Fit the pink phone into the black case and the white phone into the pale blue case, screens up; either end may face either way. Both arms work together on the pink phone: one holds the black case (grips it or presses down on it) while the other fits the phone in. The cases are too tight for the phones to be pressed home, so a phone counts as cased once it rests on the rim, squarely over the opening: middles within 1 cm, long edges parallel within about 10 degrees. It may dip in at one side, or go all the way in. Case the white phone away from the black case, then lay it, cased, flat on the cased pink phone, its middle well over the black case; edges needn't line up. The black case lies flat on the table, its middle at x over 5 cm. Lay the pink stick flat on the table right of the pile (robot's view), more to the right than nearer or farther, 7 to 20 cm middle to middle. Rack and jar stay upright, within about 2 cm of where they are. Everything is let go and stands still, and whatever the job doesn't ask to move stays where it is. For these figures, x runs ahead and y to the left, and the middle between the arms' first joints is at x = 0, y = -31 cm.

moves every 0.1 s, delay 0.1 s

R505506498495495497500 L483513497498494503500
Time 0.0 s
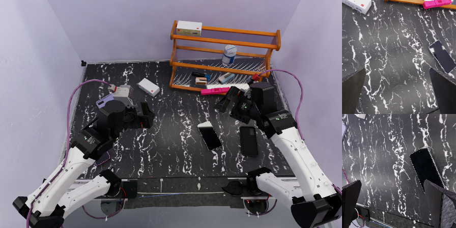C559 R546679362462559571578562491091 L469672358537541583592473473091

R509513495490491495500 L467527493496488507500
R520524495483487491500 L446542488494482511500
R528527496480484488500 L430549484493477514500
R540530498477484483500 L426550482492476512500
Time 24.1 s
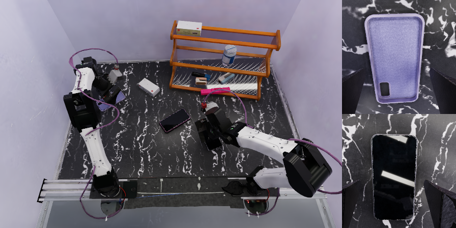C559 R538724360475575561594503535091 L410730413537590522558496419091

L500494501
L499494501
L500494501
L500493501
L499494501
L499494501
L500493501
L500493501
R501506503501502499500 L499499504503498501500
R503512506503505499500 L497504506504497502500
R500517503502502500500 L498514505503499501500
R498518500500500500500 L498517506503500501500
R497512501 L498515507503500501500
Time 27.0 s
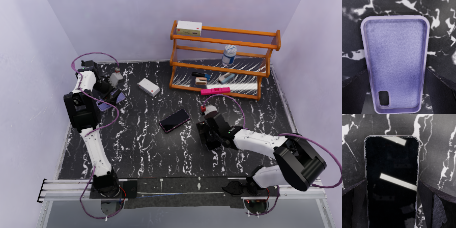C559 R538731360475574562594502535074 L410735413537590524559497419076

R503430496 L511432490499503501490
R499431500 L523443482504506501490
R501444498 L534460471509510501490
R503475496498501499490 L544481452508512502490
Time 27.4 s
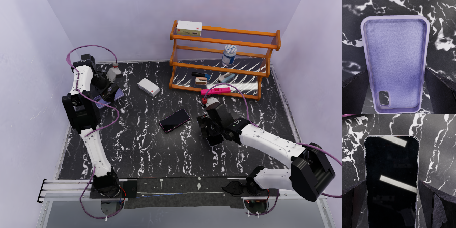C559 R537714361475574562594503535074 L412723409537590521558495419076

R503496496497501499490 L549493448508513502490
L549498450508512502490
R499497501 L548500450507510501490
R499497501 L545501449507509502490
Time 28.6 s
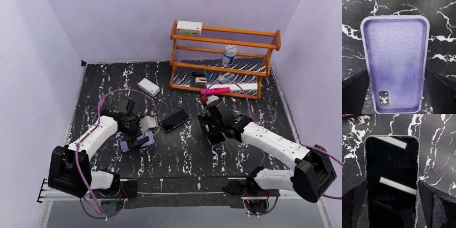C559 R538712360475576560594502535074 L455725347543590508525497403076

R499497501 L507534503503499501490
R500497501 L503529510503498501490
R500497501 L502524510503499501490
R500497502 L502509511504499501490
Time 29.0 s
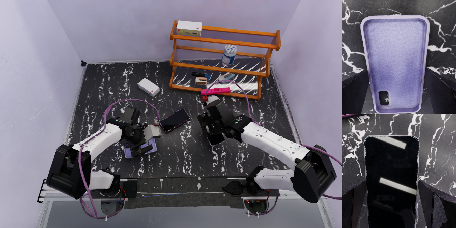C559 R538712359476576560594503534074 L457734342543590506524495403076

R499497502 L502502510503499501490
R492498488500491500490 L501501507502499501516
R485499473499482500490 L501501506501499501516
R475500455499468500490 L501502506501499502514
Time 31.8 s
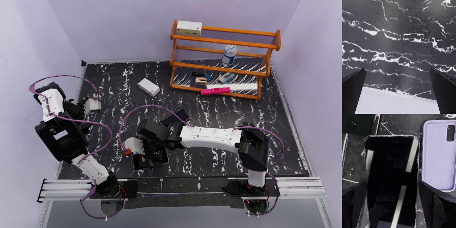C559 R467710323436575483477504597074 L396712364544589510525499403091

R497496498500497502490 L496500502
R497496497500497502490 L497500502
R497496497500498502490 L497501501
R497496498500498502490 L497501501
R497496498500498502490 L497501501
R497496498500498502490 L497501501
R497496498500498502490 L497501501
R497496498500498502490 L497500501
R497496498500498502490 L498500500
R497496498 L499499499
R498497498 L499500497
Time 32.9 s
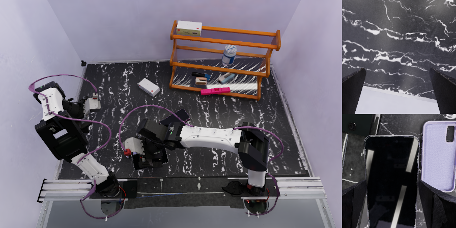C559 R467710323436575482477503597074 L396713365544589510525499403091

R498497498 L499500497
R498498499 L499500498
R499498500 L499500498
R499498500 L499500498
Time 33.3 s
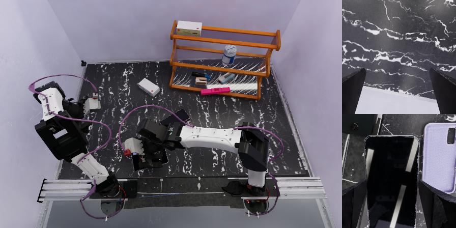C559 R467709322436574481476503597074 L396713365544589510524499403091

R499498500 L499500497
R499498500 L499500497
R499498500 L499500498
R499498500 L499500498
R499498501 L499500498
R496501513 L499500498
R493504524499500500490 L499500498
R485510541499500498490 L499500498
R482519555499501495490 L499500498
R485527557499501493490
R490531551499501492490
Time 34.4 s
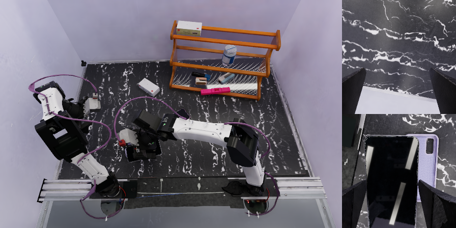C559 R459710334433572482476502597074 L396712365544589509524498403091

R496535532499500494490
R497536518500499497490
R499530506
R497524502500500500490
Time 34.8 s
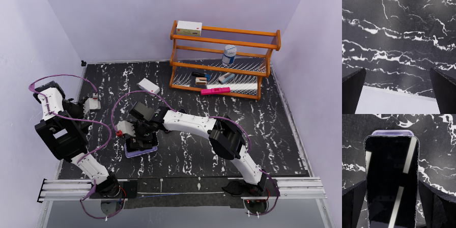C559 R455718345436575483477502597074 L395712364543590509524498403091

R502521499
R508520496498501496490
R511519496497501495490
R510515497497501495490
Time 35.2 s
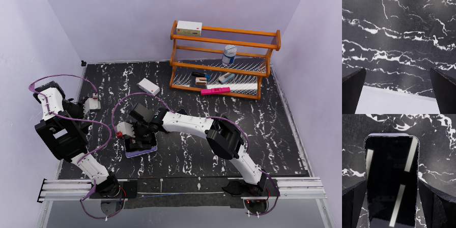C559 R453720346434574484476500597074 L395712364543590509524498403091

R510515498497501495490
R510515497497501495490
R510515497497501495490
R510515497497501495490
R510515497497501495490
R510515497497501495490
R509515496497501495490
R509514496498500496490
R507510497498500497490
R505506498
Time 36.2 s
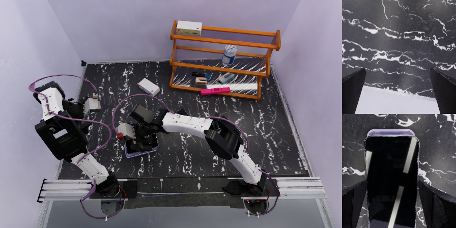C559 R455723345436575483476502597074 L395712364543590509524498403091

R503502499
R502502499
R502501499
R502501499
R502501499
R502502499
R502502499
R502502499
R502501499
R502502499
R502502499
R502502499
R502502499
R491495497501499502490
R481489494502497504490
R478490494502497505490
R476489496503497505490
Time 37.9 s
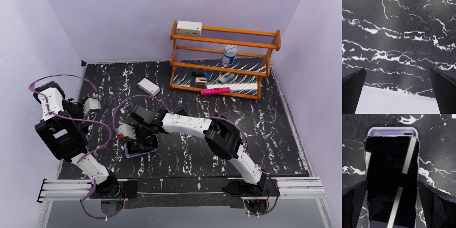C559 R454724344437576482476502597074 L395712364543590509524498403091

R487493500502499503490
R497498506501501501490
R496496510501502502490
R491494511502501503490
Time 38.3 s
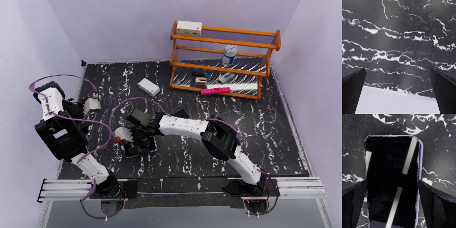C559 R452725342437575481473502596074 L395712364543590509524498403091

R495499509501501501490
R499503507500501500490
R499498506500501501519
R499494506501501502519
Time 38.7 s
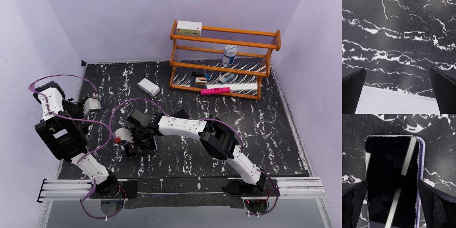C559 R452728342438576480474503596074 L395712364543590509524498403091

R498494506501501501517
R499495508
R499494508
R499495508
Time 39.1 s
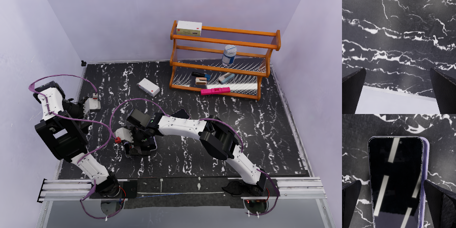C559 R452728342438576479473504596091 L395712364543590509524498403091

R499495508502502501500
R499494508502502501500
R499494508502502501500
R497497509
R494499510
R496506509501502500500
R499513508501502498500
R499511508
R498508509
R498506509
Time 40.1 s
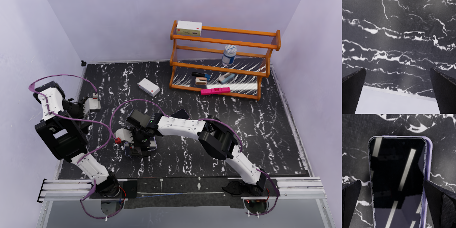C559 R452729342439576478473506596091 L395712364543590509524498403091

R498506509
R498506509
R498506509
R498506509
R498506509
R499505509
R499505509
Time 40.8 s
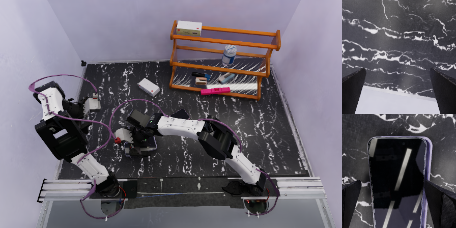C559 R451729342439576478473506596091 L395712364543590509524498403091

R499505508
R499505508502502500476
R499505509502502500476
R500505507502501499481
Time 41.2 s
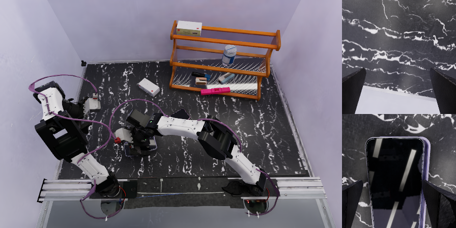C559 R451730343438576479474505596080 L395712364543590509524498403091

R502504503501501498493
R502504503501501498493
R502504503501501499493
R502504503
R502504503
R502504503
R502504503
R509487505502502496490
R516470508502503494490
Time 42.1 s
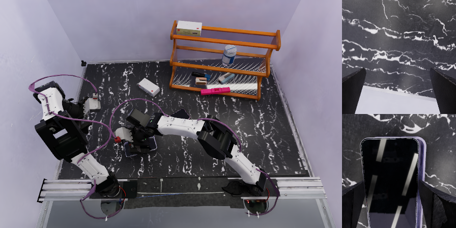C559 R451730343438576480474505596074 L395712364543590509524498403091

R515449498499501495490
R511429487496497498490
R524429488495493501490
R542435491495490502490
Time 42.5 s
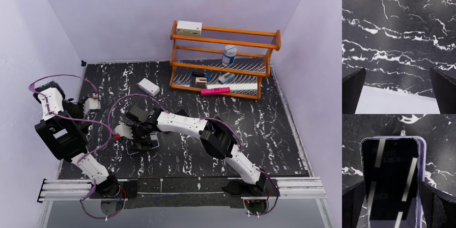C559 R454723344443580480476507597074 L395712364543590509524498403091

R564449497496487504490
R576453506497486507490
R580456508499485509490
R576459506499484510490
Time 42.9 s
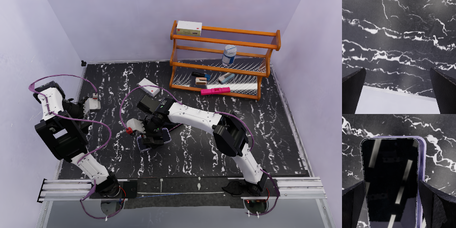C559 R472717347447580473470512595074 L395712364543590509524498403091

R575464501499483509490
R575468497498482509490
R573470497498482508490
R570470498499482509490
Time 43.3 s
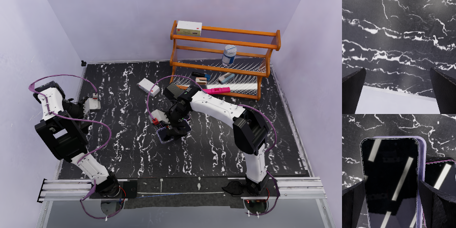C559 R495712355447579469462511592074 L395712364543590509524498403091

R553471496500484509490
R539473492500485508490
R519477489501489507490
R506479490502494506490
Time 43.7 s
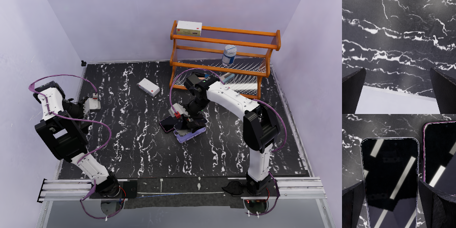C559 R512710362448578466453507588074 L395712364543590509524498403091

R499479488501496506490
R498478488500498506490
R499478487500498505490
R499478486500498505490
